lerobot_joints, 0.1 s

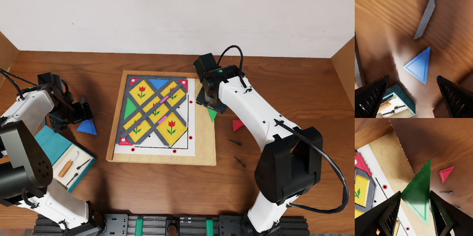R joints 23 111 93 -60 15 46, 406 -136 131, 28 -16 -95, -44 -90 2, 55. L joints 19 108 74 -48 0 -7, 355 377 61, 13 6 -99, 46 -89 0, 91. Camera 48 -1 751, 43 -1 -90, 1 -100 2
{"right_j1.pos": 23.3, "right_j2.pos": 110.8, "right_j3.pos": 93.2, "right_j4.pos": -60.0, "right_j5.pos": 14.7, "right_j6.pos": 45.6, "right_grip.pos": 60, "left_j1.pos": 18.7, "left_j2.pos": 108.1, "left_j3.pos": 74.1, "left_j4.pos": -48.2, "left_j5.pos": 0.1, "left_j6.pos": -7.4, "left_grip.pos": 99}

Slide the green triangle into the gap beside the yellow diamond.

{"right_j1.pos": 30.0, "right_j2.pos": 111.7, "right_j3.pos": 93.2, "right_j4.pos": -55.3, "right_j5.pos": 11.5, "right_j6.pos": 33.3, "right_grip.pos": 48, "left_j1.pos": 18.7, "left_j2.pos": 108.1, "left_j3.pos": 74.1, "left_j4.pos": -48.2, "left_j5.pos": 0.1, "left_j6.pos": -7.4, "left_grip.pos": 100}
